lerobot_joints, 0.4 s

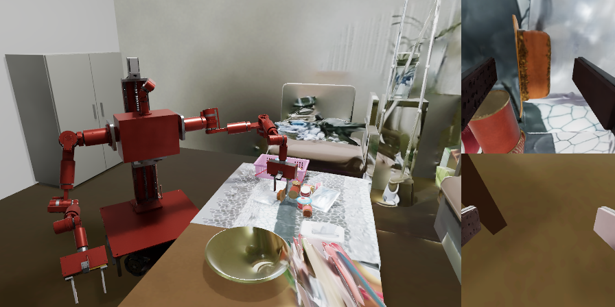R joints 113 -78 -86 -76 16 53 -8, 611 -405 -67, 74 0 -67, -1 -100 0, 94. L joints -16 24 28 -85 -98 77 43, 459 619 63, 0 0 -100, -87 -50 0, 63. Torso joints 280. Base. Head 74 42. Camera 1667 -375 847, -82 46 -34, 49 87 0
{"right_j1.pos": 113.1, "right_j2.pos": -77.8, "right_j3.pos": -85.6, "right_j4.pos": -76.5, "right_j5.pos": 16.1, "right_j6.pos": 53.2, "right_j7.pos": -8.3, "right_grip.pos": 100, "left_j1.pos": -15.6, "left_j2.pos": 24.4, "left_j3.pos": 27.6, "left_j4.pos": -85.4, "left_j5.pos": -97.8, "left_j6.pos": 77.2, "left_j7.pos": 42.7, "left_grip.pos": 67, "t1.pos": 280.1, "forward.pos": 0.0, "left.pos": 0.0, "turn_left.pos": 0.0, "pan.pos": 73.6, "tilt.pos": 42.0}

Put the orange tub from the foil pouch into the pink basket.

{"right_j1.pos": 113.1, "right_j2.pos": -77.8, "right_j3.pos": -85.6, "right_j4.pos": -76.5, "right_j5.pos": 16.1, "right_j6.pos": 53.2, "right_j7.pos": -8.3, "right_grip.pos": 100, "left_j1.pos": -13.7, "left_j2.pos": 24.7, "left_j3.pos": 28.2, "left_j4.pos": -84.9, "left_j5.pos": -97.5, "left_j6.pos": 74.8, "left_j7.pos": 42.7, "left_grip.pos": 60, "t1.pos": 280.1, "forward.pos": 0.0, "left.pos": 0.0, "turn_left.pos": 0.0, "pan.pos": 73.6, "tilt.pos": 42.0}
